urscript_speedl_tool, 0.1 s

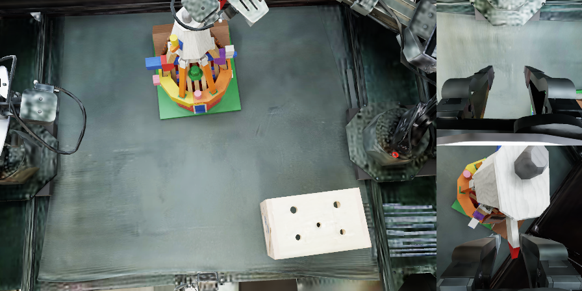R 2 628 428, -32 94 11, -64 -30 71, 24. L -363 628 177, 0 100 0, -6 0 100, 38. Camera 901, 0 97 23, 100 0 0

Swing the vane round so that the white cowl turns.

speedl(in_tool([0.002, -0.050, -0.020, -0.02, 0.03, 0.75]), a=5) # right
rq_move(158) # right
speedl(in_tool([0.000, 0.000, 0.000, 0.00, 0.00, 0.00]), a=5) # left
rq_move(96) # left
